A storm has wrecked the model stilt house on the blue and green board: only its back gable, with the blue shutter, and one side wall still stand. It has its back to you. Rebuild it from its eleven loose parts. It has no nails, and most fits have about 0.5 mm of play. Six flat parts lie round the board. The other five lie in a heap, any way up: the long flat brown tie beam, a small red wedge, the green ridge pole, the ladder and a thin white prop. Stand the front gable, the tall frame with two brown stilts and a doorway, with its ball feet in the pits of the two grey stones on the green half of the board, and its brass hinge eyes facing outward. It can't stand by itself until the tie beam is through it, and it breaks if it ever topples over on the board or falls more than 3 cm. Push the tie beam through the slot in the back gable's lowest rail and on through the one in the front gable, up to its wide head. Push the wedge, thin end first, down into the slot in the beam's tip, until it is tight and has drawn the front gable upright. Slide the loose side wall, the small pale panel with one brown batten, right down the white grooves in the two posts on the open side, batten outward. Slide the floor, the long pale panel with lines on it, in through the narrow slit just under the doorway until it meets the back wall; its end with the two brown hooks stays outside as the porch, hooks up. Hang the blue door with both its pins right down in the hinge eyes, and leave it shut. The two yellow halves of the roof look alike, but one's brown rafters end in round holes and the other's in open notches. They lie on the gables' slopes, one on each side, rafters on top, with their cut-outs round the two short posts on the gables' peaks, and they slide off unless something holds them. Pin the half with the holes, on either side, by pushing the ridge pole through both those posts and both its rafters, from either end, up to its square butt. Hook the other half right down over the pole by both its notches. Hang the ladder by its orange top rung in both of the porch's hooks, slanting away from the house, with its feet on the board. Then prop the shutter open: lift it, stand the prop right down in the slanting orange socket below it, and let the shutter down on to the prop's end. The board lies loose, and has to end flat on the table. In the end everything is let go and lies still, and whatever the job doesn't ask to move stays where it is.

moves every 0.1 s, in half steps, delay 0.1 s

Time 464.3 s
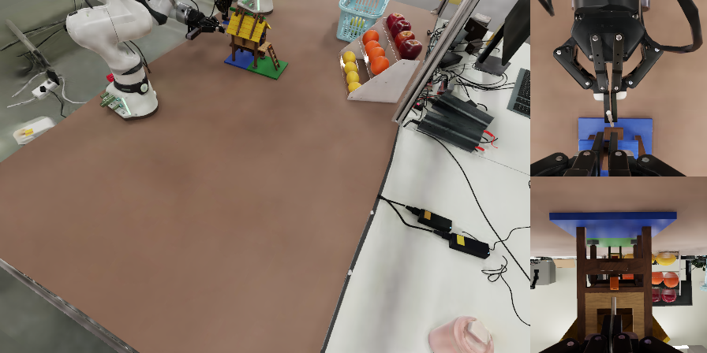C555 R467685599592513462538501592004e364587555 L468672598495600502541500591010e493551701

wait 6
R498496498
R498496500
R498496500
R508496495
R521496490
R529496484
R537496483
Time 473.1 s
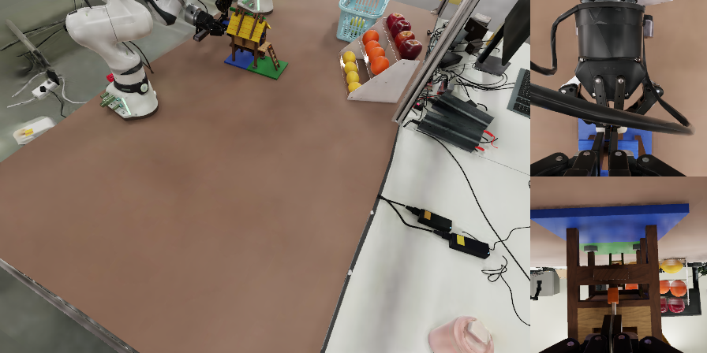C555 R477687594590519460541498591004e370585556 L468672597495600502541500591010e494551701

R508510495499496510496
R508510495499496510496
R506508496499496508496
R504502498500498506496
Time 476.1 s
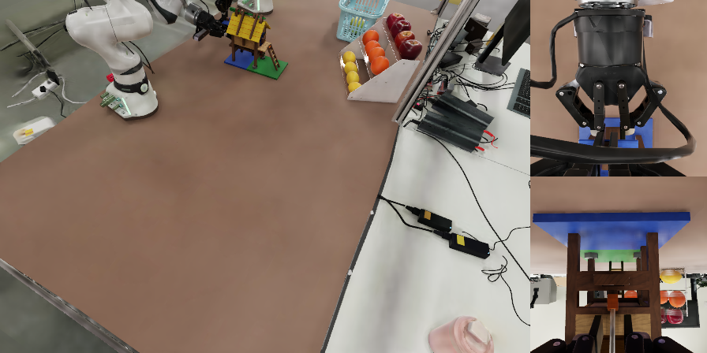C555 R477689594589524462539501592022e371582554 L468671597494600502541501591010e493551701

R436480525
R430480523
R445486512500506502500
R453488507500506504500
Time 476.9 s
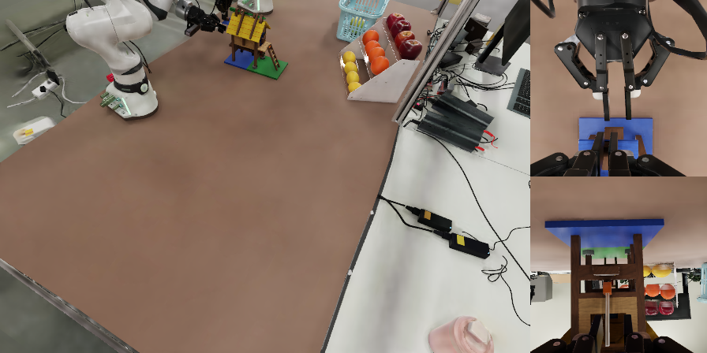C555 R466685601591522464537499593022e366582553 L468671597494600502541501591010e493551701

R466492499498506506500
R466490497498506506500
R466490497498508504500
R470492496498508504500e492496493
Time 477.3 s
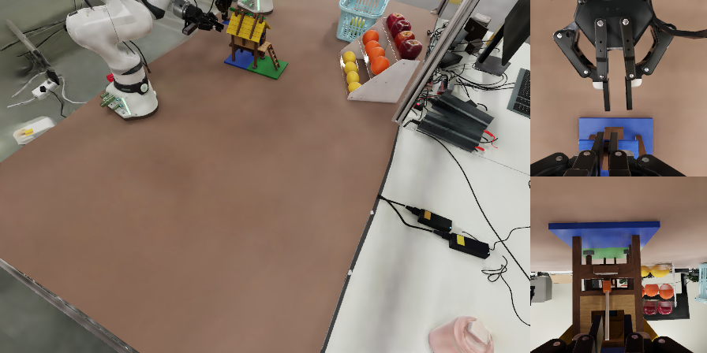C555 R464685602591522465537499593022e366582552 L468671597494600502541501591010e493551701

R474494494498508506500
R480496495496506504500
R486494493496506504500
R489494491496506504500
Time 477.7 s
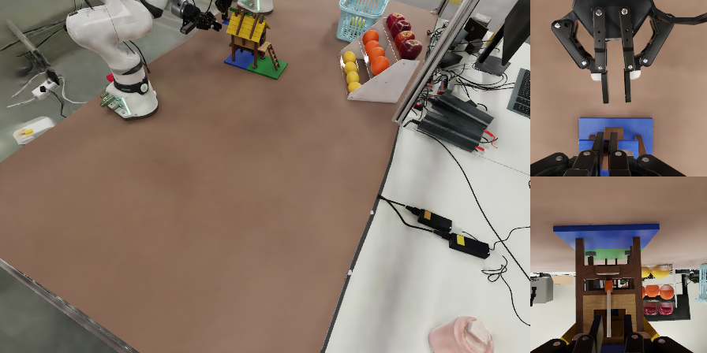C555 R461685602591523464537499593022e365582552 L468671597494600502541501591010e493551701

R491494491498506504500
R490494493498506502500
R492494497
R494496498
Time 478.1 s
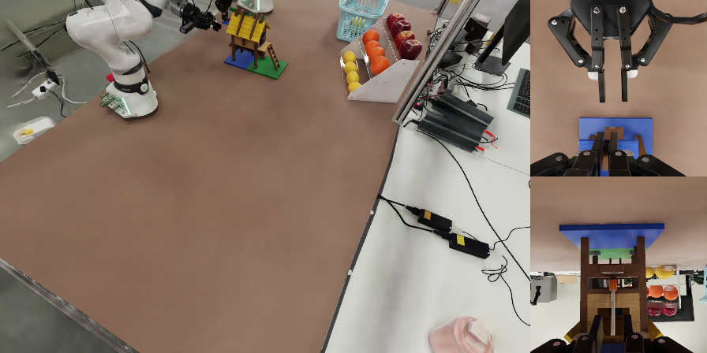C555 R460684601589523461540500592022e365581552 L468671597494600502541501591010e493551701

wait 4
L500502502500500496490
L500504500499500492490
L500508500495500486490
L500512500492500477490
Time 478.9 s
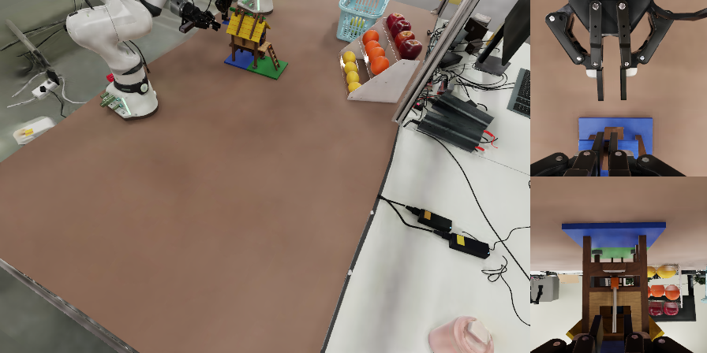C555 R460684601589523461540501592022e365581552 L468672597496600501542500591010e492551702

L500516500488498471490
L500518498484498469490
L502518498482496469490
L502518496482496469490
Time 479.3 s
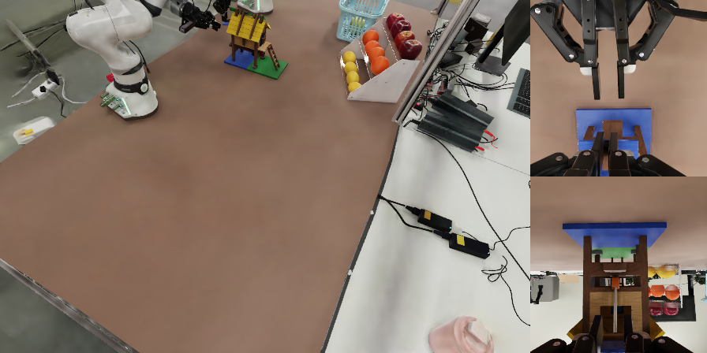C555 R460684601589523461540501592022e365581552 L468674597508600498542498591010e488553703

L502516496482498471490
L502516496482498473490
L502514496484498475490
L502512496486498477490
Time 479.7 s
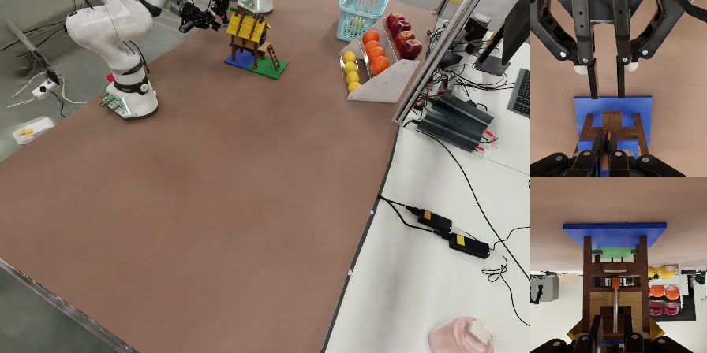C555 R460684601589523461540501592022e365581552 L469676597523597492542498591010e480555705

L502510496487498483490
L502508496489498485490
L502504496491498491490
L500502496492498495490
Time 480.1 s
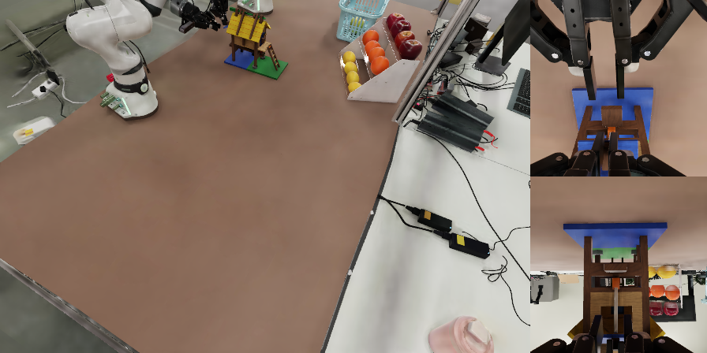C555 R460684601589523461540501592022e365581552 L469678597532594488542498591010e474558707

L500500498494498498490
L500498498494498500490
L500498498494498500490
L500498498496498500518
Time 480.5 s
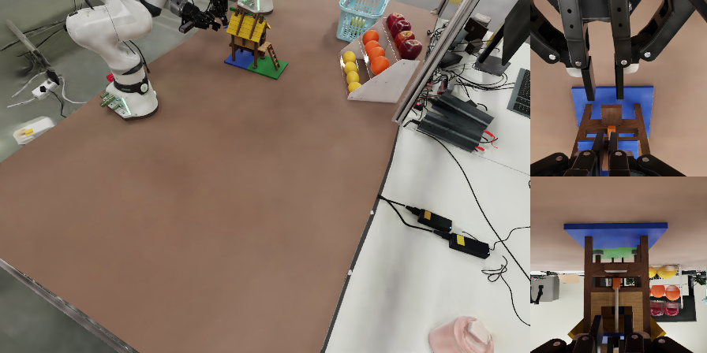C555 R460684601589523461540501592022e365581552 L469678597533593487542498591010e473558708

L500498500500500500518
L496488502502500502517
L490474501502502502508
L478448504502502502517
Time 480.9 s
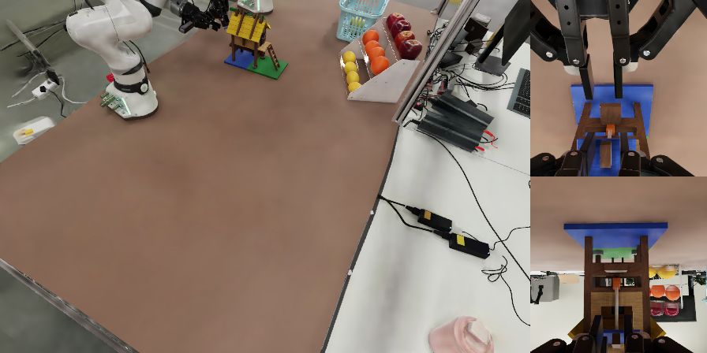C555 R460684601589523461540501592022e365581552 L470678597534593486541498591028e473558708

L467428512502500502517
L459408517504500504514
L454398521506500504500
L465424517508500507500
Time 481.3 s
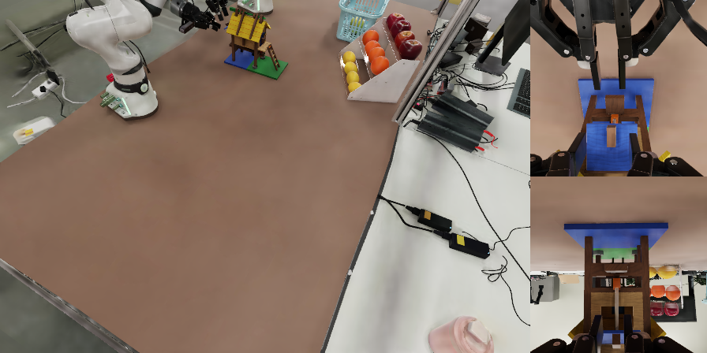C555 R460684601589523461540501592022e365581552 L467669597535592484542500591045e476556711

L477452514508500507500
L489478511508500505500
L495488510508498503500
L495490510506498502500
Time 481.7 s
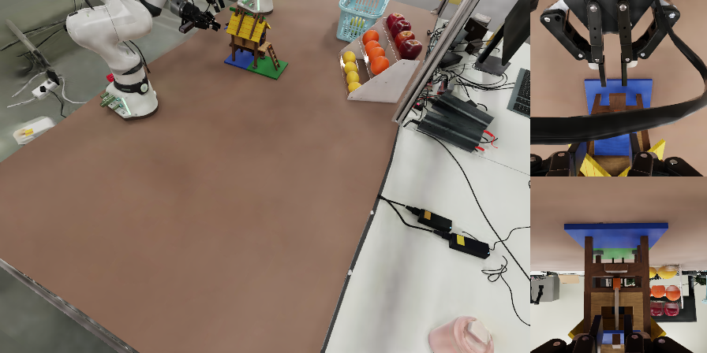C555 R460684601589523461540501592022e365581552 L464663598534593484542500591045e480554713

L493490508506500502500
L492490505
L494492504
L494496502
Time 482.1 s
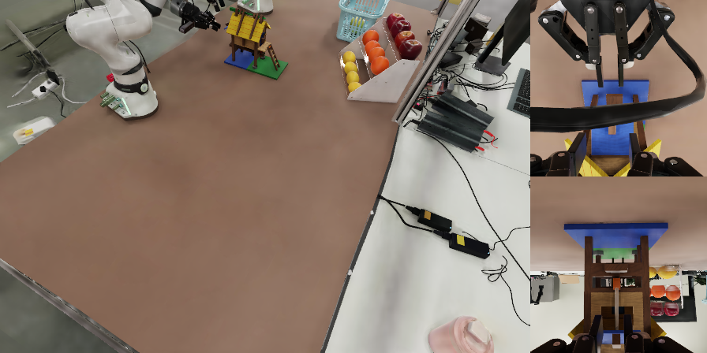C555 R460684601589523461540501592022e365581552 L464662599533593486542499591045e481553713

hold
hold
hold
L502502498
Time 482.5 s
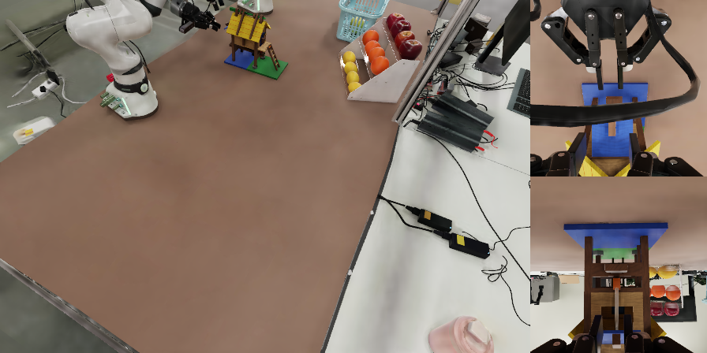C555 R460684601589523461540501592022e365581552 L463661600532594487542498591045e482553712

L504502496
L504502496
L504500496
hold
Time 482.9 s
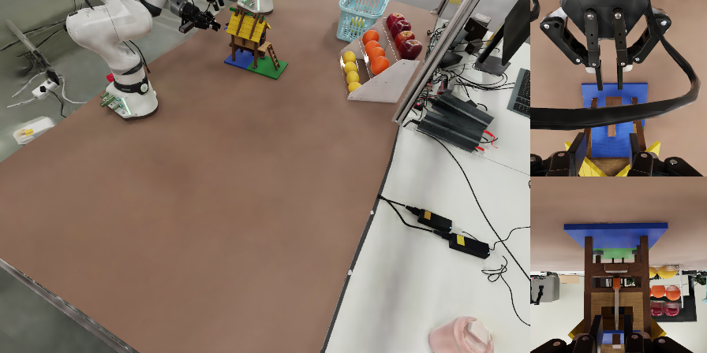C555 R460684601589523461540501592022e365581552 L463662600532594487542498591045e482553712

hold
hold
hold
hold
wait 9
